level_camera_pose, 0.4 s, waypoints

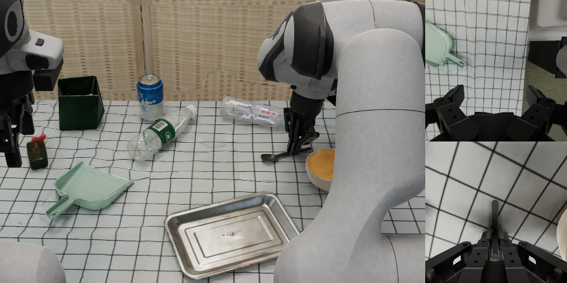R 197 851 1112, -16 98 -7, 40 0 -92, 8. L -313 576 753, -2 100 -3, 4 -3 -100, 85. Camera 873, 0 60 80, 100 0 0
R549713528484598493540500408008 L422644438498600497504497400085

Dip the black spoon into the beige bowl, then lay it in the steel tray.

R553694523486599494540500408000
